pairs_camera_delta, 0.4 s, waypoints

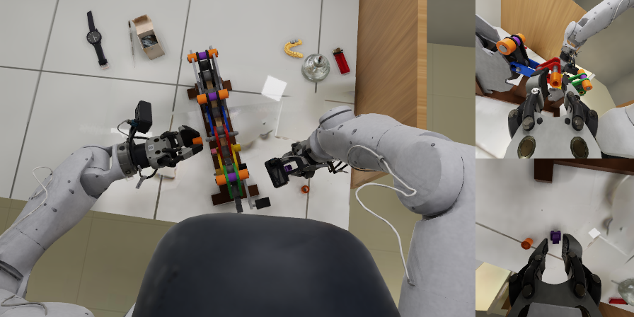R 146 24 1004, -32 32 89, -37 -91 20, 26. L -94 -37 854, 97 -25 4, 21 71 -67, 23. Camera 1030, 0 -21 -98

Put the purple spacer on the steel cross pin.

R: position x=-2 y=+2 z=+4 rotation rx=+0.0 ry=+0.0 rz=+0.0 grip=-3 | L: position x=+0 y=+0 z=+0 grip=-23
